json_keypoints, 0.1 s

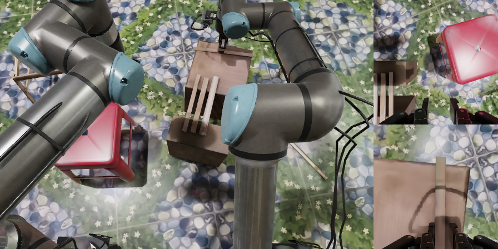R 797 -137 279, -1 0 -100, 99 -13 -1, 25. L 503 178 523, 0 1 -100, 22 98 1, 34. Camera 124 -25 1156, 36 2 -93, 3 -100 -1
{"right": {"points": [797.3, -137.0, 399.1, 774.3, -134.5, 279.2, 818.9, -140.3, 278.9]}, "left": {"points": [503.0, 177.0, 642.6, 509.0, 204.2, 522.8, 497.3, 151.7, 522.4]}}

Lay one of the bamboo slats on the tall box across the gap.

{"right": {"points": [797.2, -138.1, 393.3, 774.2, -135.5, 273.4, 818.8, -141.3, 273.1]}}
